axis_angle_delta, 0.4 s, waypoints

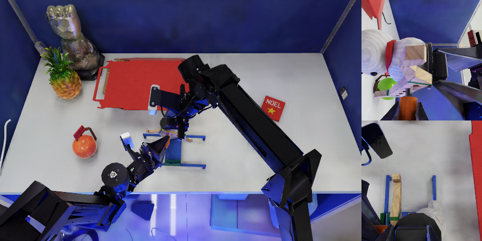R 407 5 181, 7 58 -82, 99 -10 1, 28. L 364 13 148, 73 -69 1, 0 1 100, 15. Camera 4 -4 846, 52 -4 -85, -7 -100 0

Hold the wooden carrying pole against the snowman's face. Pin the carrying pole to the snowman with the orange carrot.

right position: -1.2 0.2 -0.1; rotation: 0.16 0.92 0.36 2.8; gripper: 2.8
left position: 1.1 0.5 0.1; rotation: 0.00 0.00 1.00 2.0; gripper: 0.0
